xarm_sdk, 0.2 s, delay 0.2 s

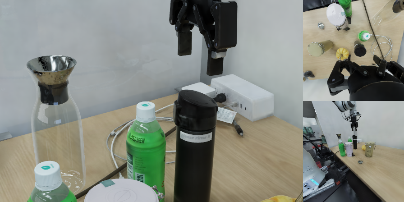R 578 111 277, 0 0 -100, 19 98 0, 88. Camera 193 -328 489, 51 75 -42, 83 -56 0
arm.set_servo_cartesian([577.9, 111.2, 276.5, -180.0, -0.3, 168.8])
arm.set_gripper_position(846)

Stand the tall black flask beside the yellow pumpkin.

finish()
